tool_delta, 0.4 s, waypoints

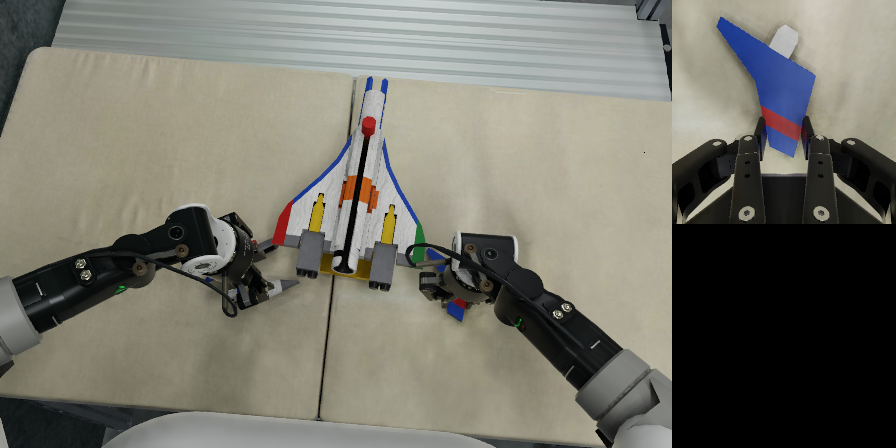R 188 950 279, 0 100 0, 100 0 -7, 34. L -111 899 308, 28 95 11, -28 -4 96, 46. Camera 962, 0 92 40, 100 0 0

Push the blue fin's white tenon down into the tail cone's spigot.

R498478356541479526466 L515533486478544482501
